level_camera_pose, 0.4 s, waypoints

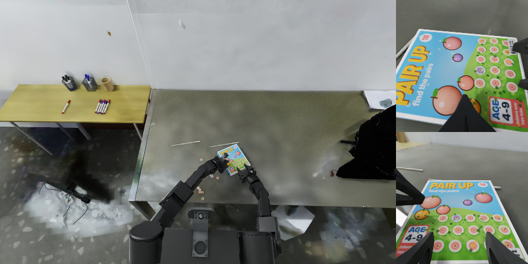R 256 1273 581, -42 19 89, 91 1 43, 53. L 168 1268 617, 71 52 47, 55 -1 -83, 0. Camera 1330, -2 83 56, 100 2 0
R564818395458519589591501543053 L542817404571552547555499417000

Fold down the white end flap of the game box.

R564818395458519589591501542054 L541818405570553547556500417000
